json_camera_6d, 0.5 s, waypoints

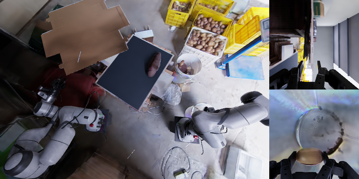R 814 341 1251, -4 34 94, 65 -70 28, 70. L -650 -100 928, 44 -87 20, -4 -24 -97, 40. Camera 1466, -4 -27 -96
{"right": {"position": [0.814, 0.341, 1.251], "rotation": [-0.756, -0.624, 0.195, 0.653, -0.702, 0.284], "gripper": 0.070}, "left": {"position": [-0.650, -0.100, 0.928], "rotation": [-0.896, -0.422, 0.139, -0.038, -0.238, -0.970], "gripper": 0.040}}

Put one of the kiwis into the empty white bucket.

{"right": {"position": [0.821, 0.364, 1.343], "rotation": [-0.760, -0.618, 0.200, 0.649, -0.709, 0.277], "gripper": 0.070}, "left": {"position": [-0.650, -0.100, 0.928], "rotation": [-0.896, -0.423, 0.139, -0.037, -0.239, -0.970], "gripper": 0.040}}
